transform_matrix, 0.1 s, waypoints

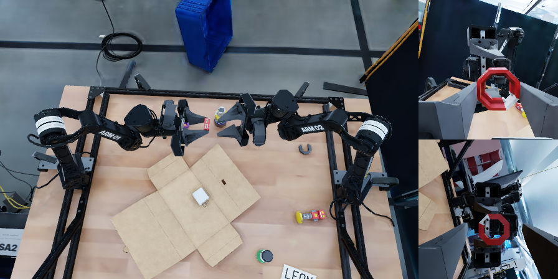R 141 -18 215, -36 93 10, 26 0 96, 61. L 143 32 213, 3 -99 16, -96 1 26, 43. Camera -224 7 992, 38 1 -92, 5 -100 1
right matrix: -0.893 0.265 -0.363 0.141 -0.377 0.000 0.926 -0.018 0.245 0.964 0.099 0.215; gripper: 0.061
left matrix: 0.264 -0.964 0.030 0.143 0.164 0.014 -0.986 0.032 0.951 0.265 0.161 0.213; gripper: 0.043

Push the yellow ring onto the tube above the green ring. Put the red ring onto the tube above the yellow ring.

right matrix: -0.896 0.264 -0.356 0.141 -0.368 0.001 0.930 -0.007 0.246 0.964 0.096 0.216; gripper: 0.062
left matrix: 0.259 -0.965 0.029 0.143 0.162 0.014 -0.987 0.032 0.952 0.261 0.160 0.213; gripper: 0.000
